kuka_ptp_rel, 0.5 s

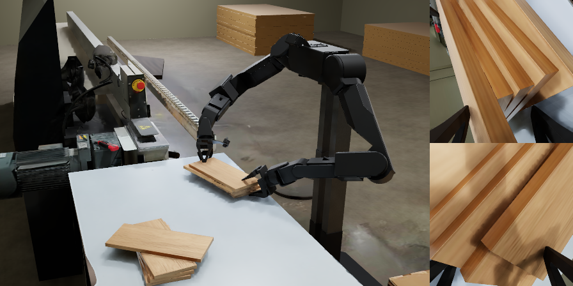R joints -39 44 67 -95 57 37 -27, 410 -151 41, 22 57 -79, 29 74 61, 85. L joints 2 -42 -44 108 -61 -18 0, 331 120 36, 62 -62 -48, -32 36 -88, 61. Camera 1046 1679 835, -33 -88 -34, -94 35 0

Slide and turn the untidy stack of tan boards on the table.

R: PTP_REL {A1 -2.56, A2 -1.45, A3 3.32, A4 1.60, A5 3.33, A6 -3.34, A7 -5.71}
R: GRIP(83.0)
L: PTP_REL {A1 -7.84, A2 0.08, A3 1.26, A4 4.70, A5 -0.63, A6 0.79, A7 -9.75}
L: GRIP(59.6)
